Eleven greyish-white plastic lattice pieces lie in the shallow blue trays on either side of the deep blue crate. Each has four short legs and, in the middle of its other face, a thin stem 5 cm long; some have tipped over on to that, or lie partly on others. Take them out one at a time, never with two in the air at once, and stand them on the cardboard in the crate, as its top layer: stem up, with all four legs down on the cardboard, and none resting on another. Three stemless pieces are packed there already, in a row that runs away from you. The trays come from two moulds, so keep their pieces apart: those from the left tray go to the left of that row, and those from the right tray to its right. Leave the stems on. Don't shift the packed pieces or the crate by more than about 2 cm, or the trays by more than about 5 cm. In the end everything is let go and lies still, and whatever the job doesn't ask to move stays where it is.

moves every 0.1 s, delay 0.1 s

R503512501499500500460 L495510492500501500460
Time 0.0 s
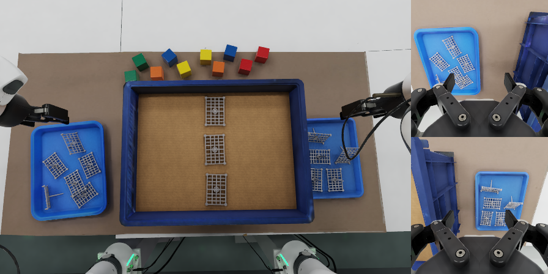C583 R604637277501600497600499504087e604585163 L397636272497600496600503509088e401585157

R505524502498500500460 L489519485500502499460
R510546505492502501460 L479536470501509497460
R515563507487503501462 L471548457503516495460
R519577509481504502478 L466557444505523492474
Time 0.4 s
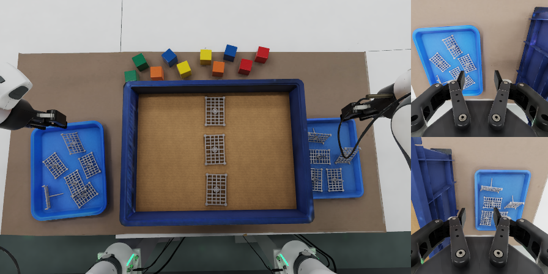C583 R605644277501600493600499503048e604586166 L393643270497600494600503504050e400584154

R521584511477505502486 L465561435506528490486
R521585511474506503500 L466563431507530489500
R519582513473506503500 L469563431509531489500
R517578515474506503500 L471564434510531490500
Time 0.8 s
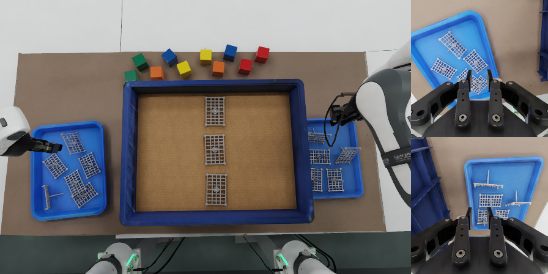C583 R611669278501595470600498498029e605594182 L380662255505600496597494476030e399582141

R516575517474505503500 L472564436511531490500
R514566516479505503500 L474561440511529491500
R513558516483504503500 L475559443511528491500
R510544514490503503500 L479550452510520493500
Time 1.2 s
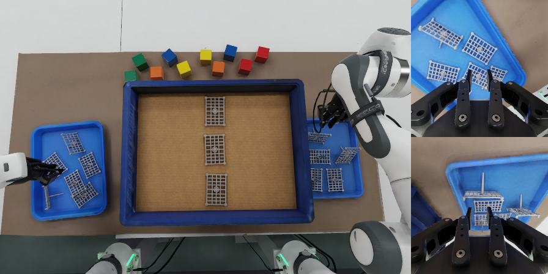C583 R617693280499585447600497494029e607613202 L369682237514599500584488447030e398582129

R507531512494502503500 L483543460508514495500
R503513509498501503500 L493534475506507497500
R500500506499501503500 L500528486505504499500
R498493503500501503500 L505522496504502499500
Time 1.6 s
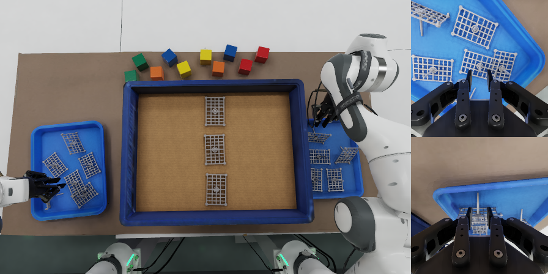C583 R620706283498581441600497493029e609626211 L362697225519598502575487435030e396583125

R498491501500501503500 L506520500504501499500
R498494500500501503500 L506518502503501499500
R498495499499501503500 L504518503503501499500
R499496499 L504516504
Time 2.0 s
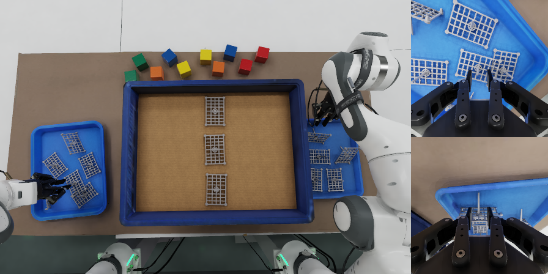C583 R619704283498581441600497492029e609627211 L364702223519598503574488434030e396583125

R500498500 L504514505
L503510505
R501502501 L503506505
R500503501 L503503505
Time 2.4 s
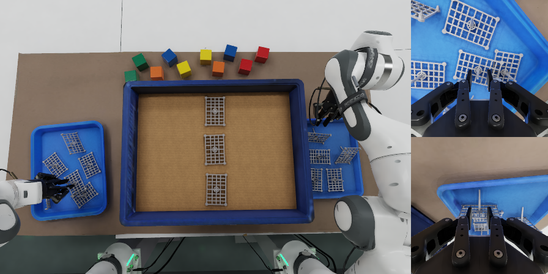C583 R619703283496581441600499491029e609627211 L364706223519598503574488434030e395582127

R500502501 L503502505
L502501505
L502502503
L501502502
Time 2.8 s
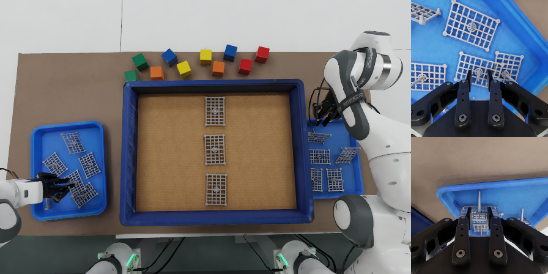C583 R619704283496580441600499492029e609628212 L364706224519598505574489434030e395582128

hold
hold
hold
hold
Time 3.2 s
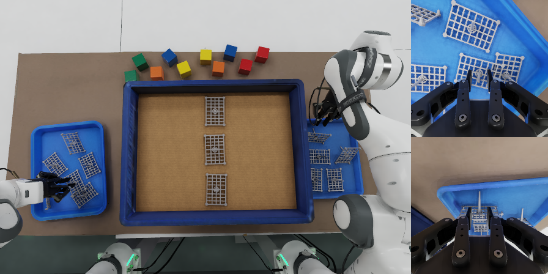C583 R619704283496580441600499492029e609628212 L365707224520598505574489433030e395582128

hold
R499506494 L500499500500500500470
R499512488 L500499500500500500470
R499517484 L500499500500500500472
R498520480 L500499500500500500487
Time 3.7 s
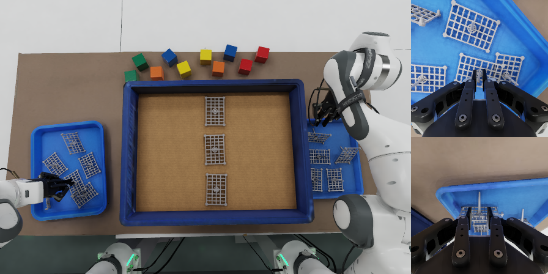C583 R619706283496580440600499492029e609628212 L365707224520598505574489433008e395582128

R497516478 L500486500
R497512477 L501472500
R496508478 L509448505
R496507479 L518427508
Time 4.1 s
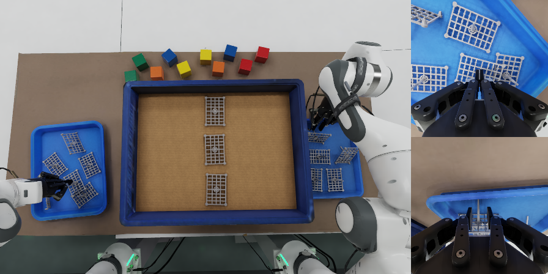C583 R619712279495580440600499491029e609625210 L365705225520598505573489433004e395582127

R496506481 L531414514
R497505483 L540410518
R497502487 L548416521500502503497
R498499490 L553423524500505503497
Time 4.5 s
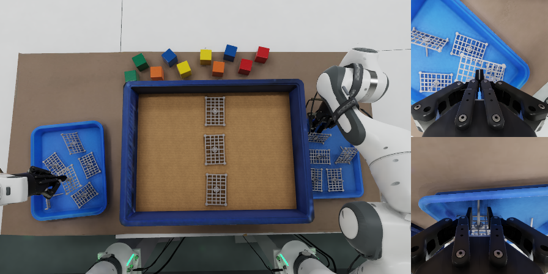C583 R619715276495579439600500491029e609622209 L374683231521597507572489431004e397583120

R498498492 L556429526500508503497
R498497493 L557431528499509502497
R498498494 L557432530500510502496
R498498492 L556433532499511502497
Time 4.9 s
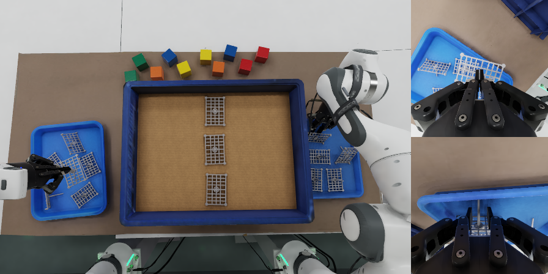C583 R619715276495580441600500491029e609620208 L391661240520598508564493424004e398584118

R499500491 L558438536499511502497
R500503491 L560442538499511502497
R501505493 L563448542499511502497
R502505497 L566452543498511502497
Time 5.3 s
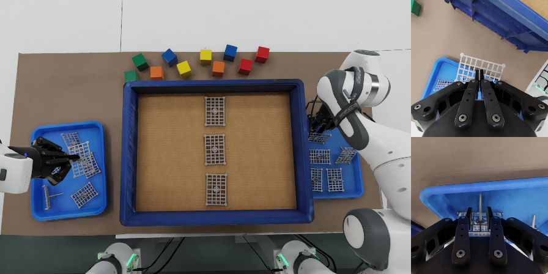C583 R618713274495581441600500492029e608617206 L410643250521597509552497415004e399583125

R502503500 L569460545498511503497
R501501502 L572466547498510503497
R501500503 L575479549499510503497
R501500503 L577490550499510502497
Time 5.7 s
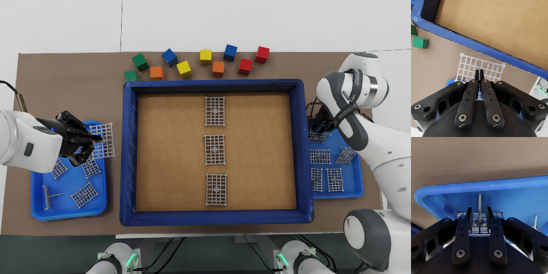C583 R618714273495580441600500492029e608617206 L432631263520598508539499408004e402582140

R501500503 L574501549499508502497
R501500503 L570508548498506502497
R501500503 L550519539498502502497
R501500503 L532527531499499503496
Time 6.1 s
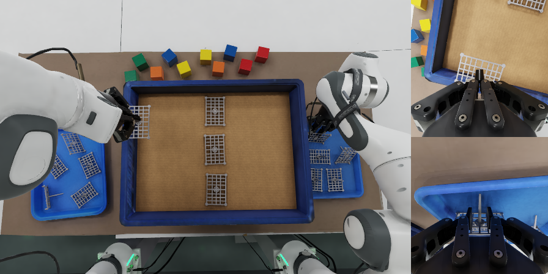C583 R618714273495580441600500492029e608617206 L456633276522597506527500404004e407585158

R501501503 L511529521499497503497
R501501502 L498527513500497503497
R500502501 L491521507501496503497
R500502500 L489519503501497503497
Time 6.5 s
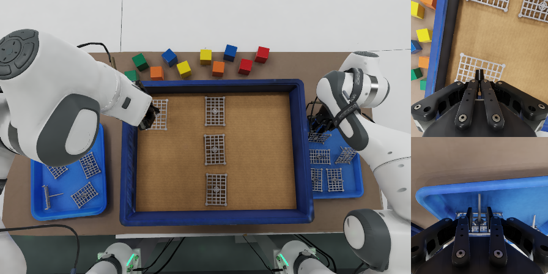C583 R618714274496581441600499492029e608617206 L464643283522597504526498403004e411589167

R500502500 L488517500501497504497
L488516499501497504497
L488513499501498503497
L488511499501498503497
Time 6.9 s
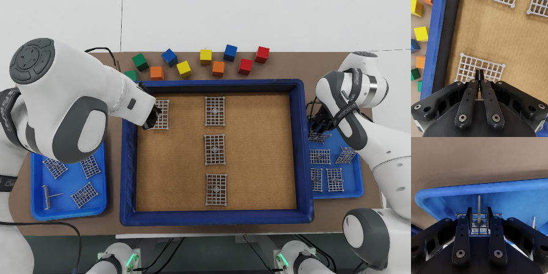C583 R618715274496581441600499492029e608617206 L463649284522597504527498404004e411589167

L488506499501498503497
R500498499 L488502498501499503497
L488499498501499503497
L488499498501499503497
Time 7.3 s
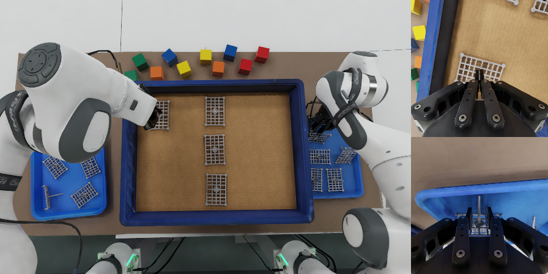C583 R618715274496581441600499492029e608618206 L463651284522597504528498404004e411589167

L488499498501499503497
L488499498501499503497
L489499498501499503497
L492499497
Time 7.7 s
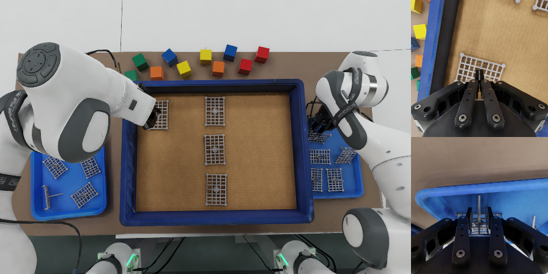C583 R618714274496580441600499492029e608618206 L462651284521598505528499404004e411589167

L496498497
L499498497
L501499498
hold
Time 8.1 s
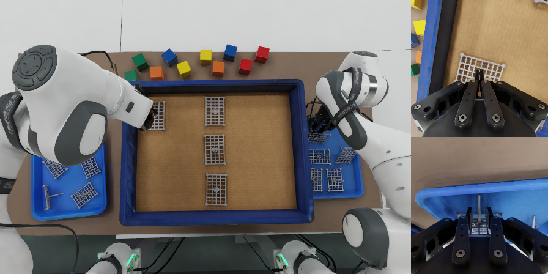C583 R618714274496580441600499492029e608618206 L460651283519598505528500404004e410588166

hold
hold
hold
hold
hold
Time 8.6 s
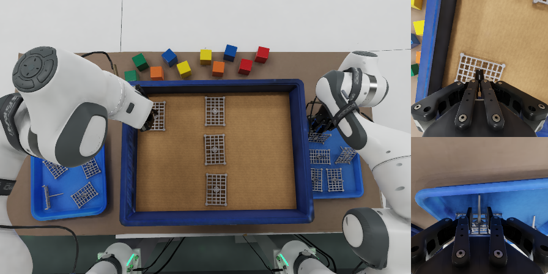C583 R618714274496580441600499492029e608618206 L460651283519598505528500404004e410588165

hold
hold
hold
R499500500500500500470 L501500501500500500526
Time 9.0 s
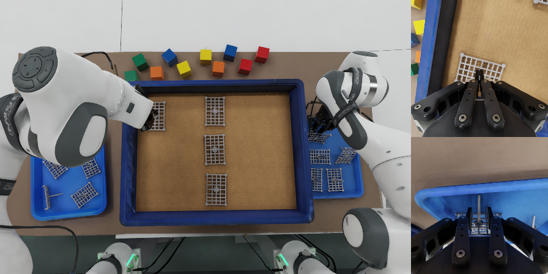C583 R619714274496580441600499492029e608618206 L460651283519598505529500404004e410588165

R499500500500500500470 L501500502500500500526
R499500500500500500472 L500486501500500500525
R500500500500500500490 L498473500500500500514
R500487500500500500495 L487456491
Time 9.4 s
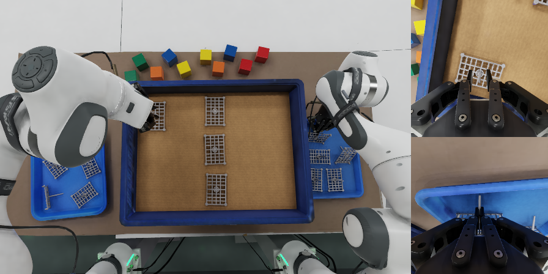C583 R618714274496580441600499492005e608618206 L460650283519598506529500404029e410588165

R500474500500500500495 L476445481499502501500
R499449500500500500495 L456451465499504501500
R498429500 L441462451499507501500
R494413499502501498495 L431484441499510500500
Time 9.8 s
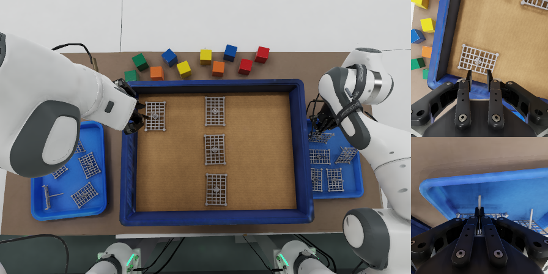C583 R618708274496579439600499492005e608617205 L454637279519598506529501404030e408586160

R491405498503502496495 L427503434499511500500
R487404496507507484495 L429521430499512499500
R482407495510511473495 L432531429499512498500
R475411493516517461495 L435538431499512497500
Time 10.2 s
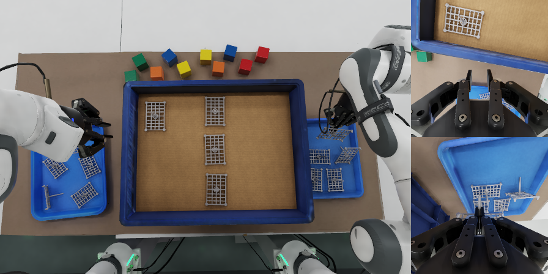C583 R617681274500582442599492489005e606610200 L431636264516599504521501402030e403582144

R470413490519520454495 L437541435500512496500
R469415488524522451495 L439544438501512496500
R470417484527523451495 L440546440502513497500
R468422482531524453495 L440547442502513497500
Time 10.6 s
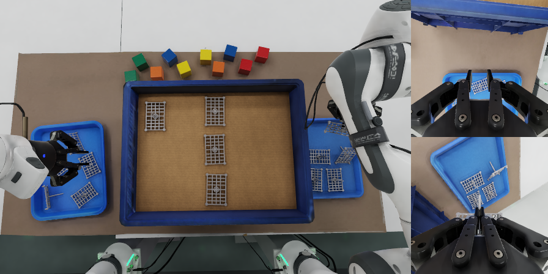C583 R609653273530585457582454465005e597600190 L411647247518598500511498401030e399582127

R467426481533523455495 L441548443502513497500
R458434479536522458495 L442548444503512497500
R451442478539521459495 L443547445503512497500
R440462476541518460495 L446549446503511497500
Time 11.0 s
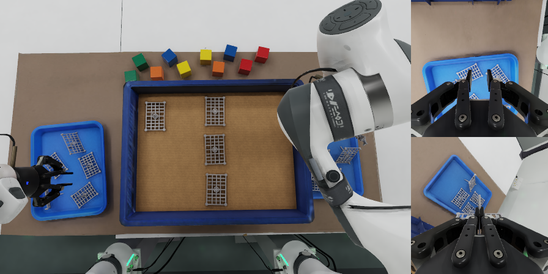C583 R596629269561575475543442431005e587595180 L391662231518598497501497400030e397584115

R432478475543516461495 L448551447503511497500
R427501474544513463495 L459557454503509497500
R427515474545510464495 L469562461503507497500
R437531479538507471495 L488562475503505497500
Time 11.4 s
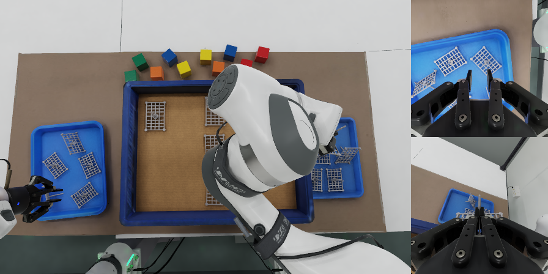C583 R574621262584554492511469406005e577595173 L373679217518598496494497400030e396587108

R446542483530505477495 L501559485503504498500
R470549492519503485495 L508548493502504498500
R490550498511502491495 L508539496501504498500
R503543501506501495495 L505531499500503498500
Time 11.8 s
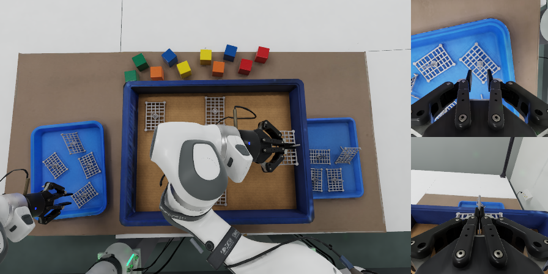C583 R557634256594535500502496400005e568598172 L372696211519598498492500400030e395587107

R507537502504500499495 L504527501500503498500
R507530500503500501495 L503523502500503498500
R506528498502500502495 L504520502500503498500
R504527497502500503495 L505517502501503497500
